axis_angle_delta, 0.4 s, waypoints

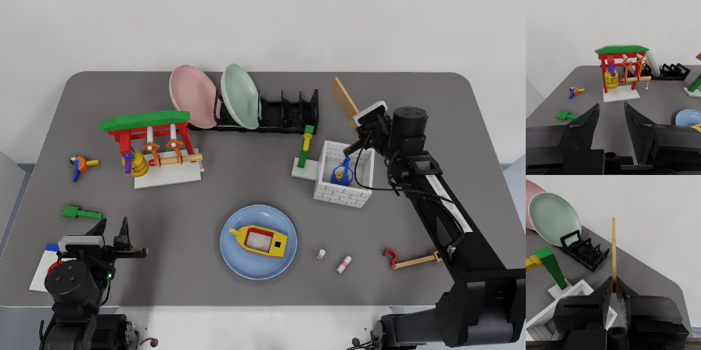R 481 -256 214, 83 21 -52, 42 -84 33, 6. L 229 301 190, 94 1 -34, 1 -100 0, 40. Camera -3 -9 880, 45 -1 -89, 0 -100 1

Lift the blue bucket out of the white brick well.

right position: 4.2 6.7 1.1; rotation: 0.54 0.63 -0.56 27.5; gripper: 0.0
left position: 0.0 0.0 0.0; rotation: 0.82 0.52 -0.24 0.1; gripper: 4.0
